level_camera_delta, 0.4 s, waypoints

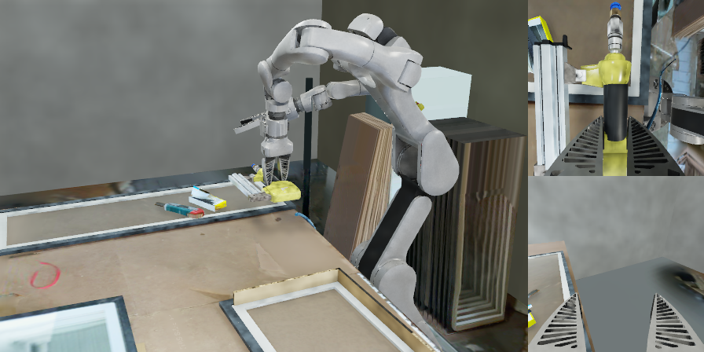R -94 620 2267, -92 38 13, 14 0 99, 119. L 39 714 1879, -1 100 9, 91 -3 41, 40. Camera 828, 0 34 94, 100 0 0

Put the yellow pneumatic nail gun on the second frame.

R500500500500500500499 L464512610500502499460
